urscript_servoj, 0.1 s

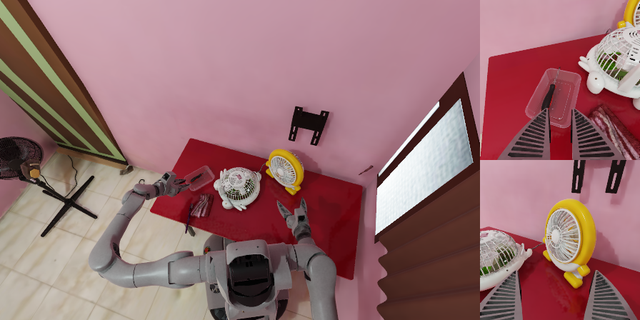R joints -144 3 10 -165 4 -25 6, 349 -264 175, 92 0 -40, 1 -100 3, 119. L joints 56 88 26 -107 -61 30 -31, 553 294 121, 49 -49 -72, -71 -70 -1, 35. Camera -181 22 1410, 55 -4 -83, -11 -99 -3
servoj([-2.5134, 0.0578, 0.1691, -2.8869, 0.0718, -0.4327, 0.1132]) # right
rq_move(3) # right
servoj([0.9738, 1.5293, 0.4479, -1.8725, -1.0714, 0.5197, -0.5472]) # left
rq_move(181) # left

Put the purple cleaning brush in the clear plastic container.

servoj([1.6267, 1.5171, -0.1857, -1.9642, -1.1566, 0.6331, -0.4083]) # left
rq_move(179) # left
